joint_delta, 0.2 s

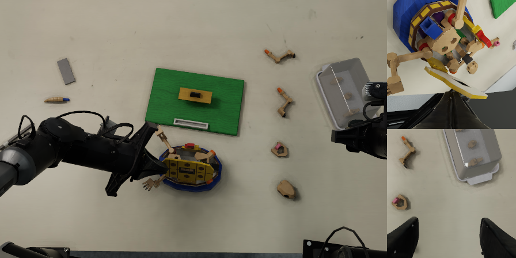R joints -6 59 -43 2 55 -4, 228 -310 197, 40 -2 -92, -6 -100 -1, 59. L joints -19 85 -34 -68 51 -8, 186 68 126, -3 -74 -67, 64 -53 55, 0. Camera 7 -7 865, 33 1 -94, 0 -100 -1

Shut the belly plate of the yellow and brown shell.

R500500500500500500501 L508540459503512504500
